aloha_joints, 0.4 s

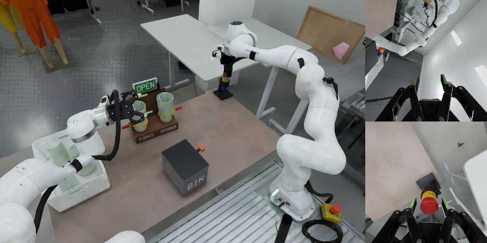R joints 121 -59 -100 -75 -57 91 -44, 692 -557 146, 0 1 -100, 86 -52 -1, 72. L joints -122 -67 90 -112 -41 114 -20, 485 76 365, -41 -88 26, 65 -8 76, 62. Camera -182 337 982, 59 -38 -72, -54 -84 1
[-2.135, -1.174, 1.563, -1.951, -0.714, 1.998, -0.356, 0.75, 2.113, -1.036, -1.739, -1.309, -0.997, 1.597, -0.765, 0.86]

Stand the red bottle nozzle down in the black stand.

[-2.135, -1.174, 1.563, -1.951, -0.714, 1.998, -0.356, 0.75, 2.158, -0.994, -1.712, -1.194, -0.968, 1.499, -0.800, 0.86]
